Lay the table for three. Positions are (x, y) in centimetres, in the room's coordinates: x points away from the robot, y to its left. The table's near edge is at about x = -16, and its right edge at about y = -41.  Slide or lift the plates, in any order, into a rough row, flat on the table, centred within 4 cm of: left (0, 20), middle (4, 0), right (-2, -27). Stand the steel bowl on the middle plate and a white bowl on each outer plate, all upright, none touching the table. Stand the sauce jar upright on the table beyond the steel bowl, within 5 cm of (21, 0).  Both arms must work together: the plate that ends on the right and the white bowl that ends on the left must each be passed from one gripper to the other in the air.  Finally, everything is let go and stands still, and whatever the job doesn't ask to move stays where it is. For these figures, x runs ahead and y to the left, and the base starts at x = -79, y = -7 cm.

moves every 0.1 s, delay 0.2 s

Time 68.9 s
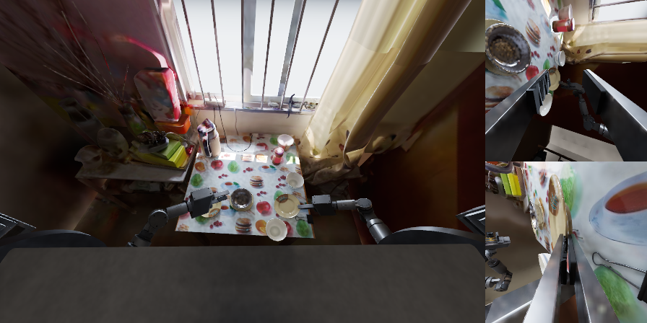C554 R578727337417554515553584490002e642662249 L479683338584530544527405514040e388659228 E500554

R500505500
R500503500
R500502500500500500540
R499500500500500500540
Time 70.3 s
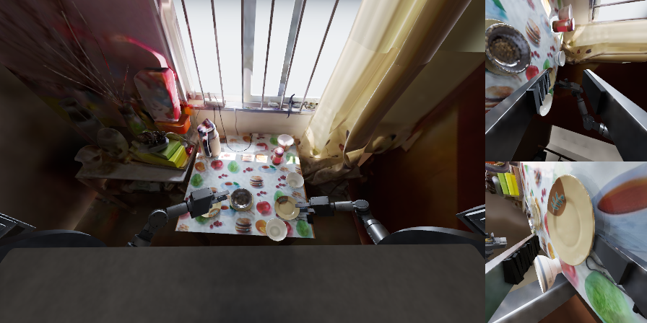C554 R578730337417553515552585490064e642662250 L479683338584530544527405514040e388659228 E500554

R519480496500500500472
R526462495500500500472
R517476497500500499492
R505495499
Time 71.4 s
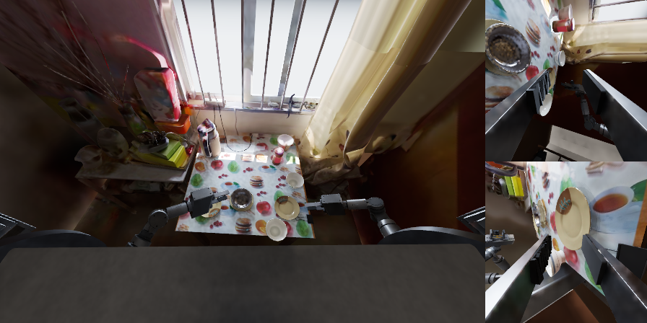C554 R586720336418556514555583489036e647660248 L479683338584530544527405514040e388659228 E500554

R488505517491500488500e487505527
R491504523491501485500e485505533
R497501529492504483500e483504535
R503498535493507481500e483502536
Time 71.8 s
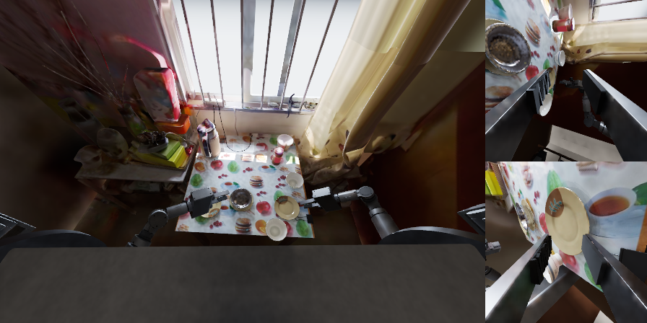C554 R582723342430571505569569479036e642662259 L479683338584530544527405514040e388659228 E500554

R508495540495510480500e483500537
R512489544498513481500e483498536
R516485544499515482500e485497534
R517482541501515484500e487496531
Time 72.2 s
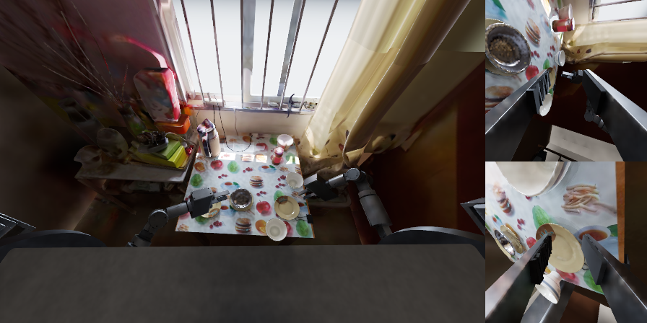C554 R586722358455589507581544462036e636662274 L479683338584530544527405514040e388659228 E500554

R516481535502514487500e489496525
R512484526502511491500e492496519
R507489516501506495500e495497512
R502496506e498499505
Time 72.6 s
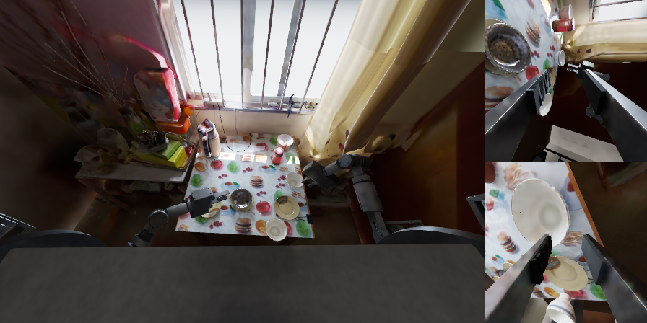C554 R593715373476596515579528445036e631661284 L479683338584530544527405514040e388659228 E500554

hold
hold
hold
hold
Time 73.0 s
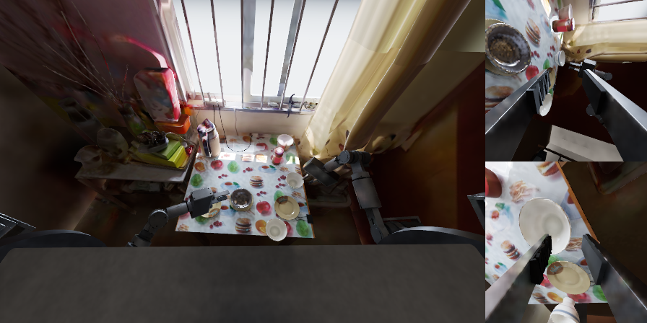C554 R594714374478596516578527444036e629661286 L479683338584530544527405514040e388659228 E500554

R497516503e497501497
R492548505e492502495
R490554502e491503494
R495526497e495501496
R499505498
hold
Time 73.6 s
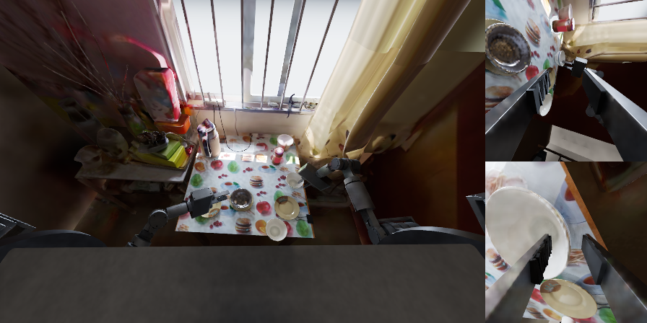C554 R591730375478596516578527444036e627661285 L479683338584530544527405514040e388659228 E500554

hold
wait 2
R500499500501500500464
R500499500500500500464
R500500500500500500489
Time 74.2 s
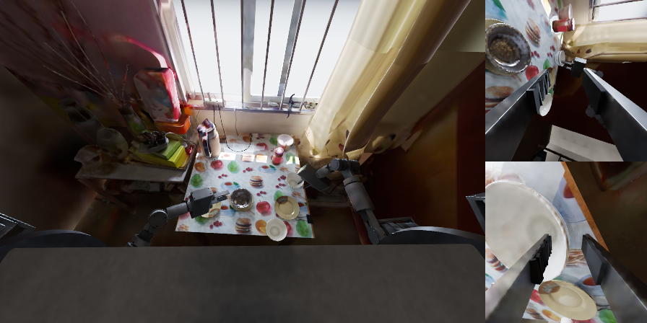C554 R591730375478596516578527444011e627661285 L479683338584530544527405514040e388659228 E500554

hold
hold
hold
R500495500
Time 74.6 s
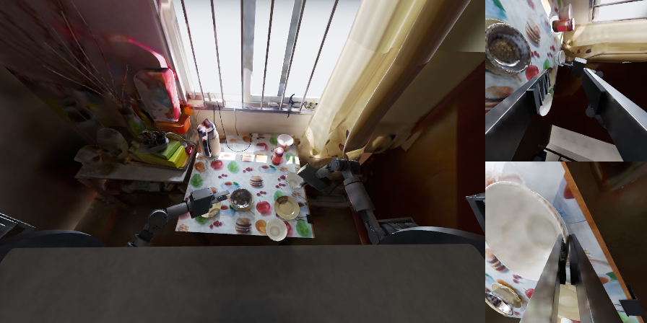C554 R591730375478596516578527444004e627661284 L479683338584530544527405514040e388659228 E500554

R500490500
R500478500
R500468501
R496465491
R491465479
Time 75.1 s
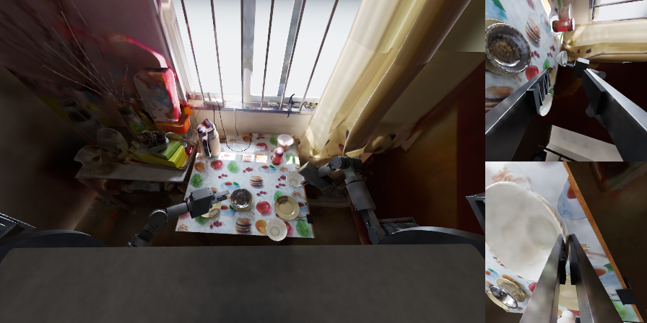C554 R591722375478596516579527444004e627661284 L479683338584530544527405514040e388659228 E500554

R494481485
R499496497
hold
hold
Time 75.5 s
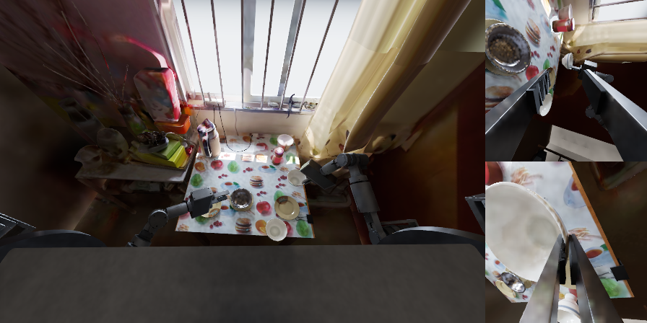C554 R589713370478596516579527445004e628662281 L479683338584530544527405514040e388659228 E500554

R495503490e498502492
R484511464e495507468
R472517436499499499497e492510443
R467516421e491507430
R471509425500500501497e492503432
